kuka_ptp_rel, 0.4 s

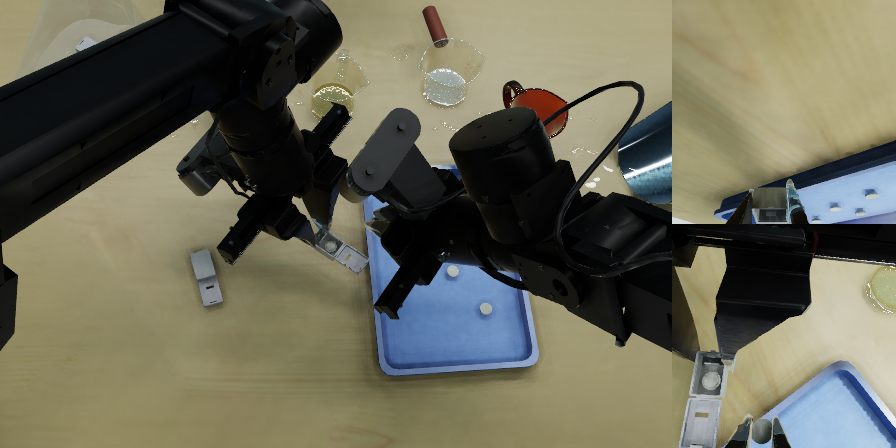R joints 36 83 44 -9 -13 -16, 281 -54 69, 38 56 -74, 83 -56 0, 9. L joints -36 120 97 -66 24 -92, 279 3 48, -25 -33 -91, 82 -58 -1, 17. Camera 2 12 711, 40 -4 -92, 0 -100 4

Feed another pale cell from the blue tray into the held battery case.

R: PTP_REL {A1 3.29, A2 -0.61, A3 -0.39, A4 0.33, A5 2.28, A6 2.51}
R: GRIP(3.2)
L: GRIP(2.9)
